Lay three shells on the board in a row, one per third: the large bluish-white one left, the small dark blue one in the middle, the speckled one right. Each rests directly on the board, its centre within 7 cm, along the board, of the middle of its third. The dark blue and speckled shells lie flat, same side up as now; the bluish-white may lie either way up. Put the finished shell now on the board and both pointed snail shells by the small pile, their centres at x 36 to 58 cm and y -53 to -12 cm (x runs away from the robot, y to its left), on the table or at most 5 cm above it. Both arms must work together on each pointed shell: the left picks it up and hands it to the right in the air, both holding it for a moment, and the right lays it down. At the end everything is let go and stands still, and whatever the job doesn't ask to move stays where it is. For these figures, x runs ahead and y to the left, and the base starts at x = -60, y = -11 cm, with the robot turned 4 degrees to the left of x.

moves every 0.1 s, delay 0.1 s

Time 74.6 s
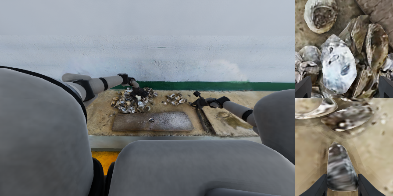C546 R605650374463579549579500561028e612564275 L485629367517597484433499426062e444543300

R500499501500501501514 L499501502
L499501502
hold
hold
hold
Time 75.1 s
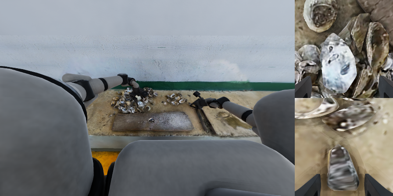C546 R605650375463579549580500560041e612565275 L485630367517597485433500425062e444544300

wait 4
L501504501500499501500
L503509501500498501500
R500493500500499500500 L505517501499496500500
R500487500499498499500 L505524501499495500500
R496476499498497498500 L503524500499497500500
R491466502498495498500 L504520498
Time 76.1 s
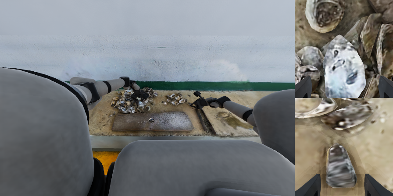C546 R605647374463580547579501561041e612563275 L486638368517597485437499422062e447548301

R480468505499495498515 L503511500
R472476504498495497515 L502506500
R474487501498496498509 L501502500
R471494503499497499500 L500501500500499500460
R467498504499498498500 L500499500500499500460
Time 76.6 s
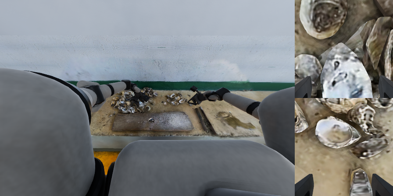C546 R595637375463583542575500566055e613557276 L487642368518597485437500422049e449551302

R458500504499497499500 L499499499500500501460
R468498504500497500500 L499499499500500501460
R473498504500497499500 L499499500500500500460
R472499504500497497500
R461499505500497498500
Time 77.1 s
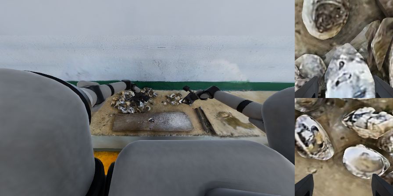C546 R580638377463584539573500568055e610559280 L487642368517597485437500422049e449551302

R467498504500497499500
R471498504500497499500
R471498504499497498500
R462499505499497498500
R470498504500497499500e488509509
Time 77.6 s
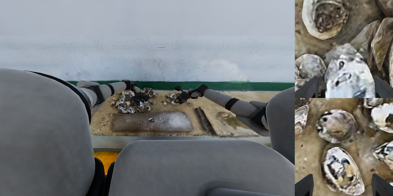C546 R562639378462585536569501572055e604563285 L487642368517597485437500422049e449551301

R474499504500498498500 L500495500
R472501503499498497500 L500491500
R460501504499497499500 L500489499
R470498503 L501489500
R474498504500498498500 L501481499500499499490
